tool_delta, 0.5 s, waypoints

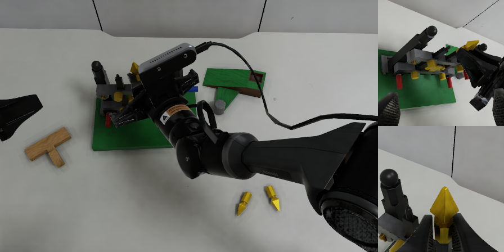R -93 530 380, -51 30 81, 84 -2 54, 14. L -249 449 264, 55 44 71, 73 -66 -17, 69. Camera 700, 0 89 47, 100 0 0

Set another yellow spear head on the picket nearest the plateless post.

R500500487500498501511 L500500500501501499501
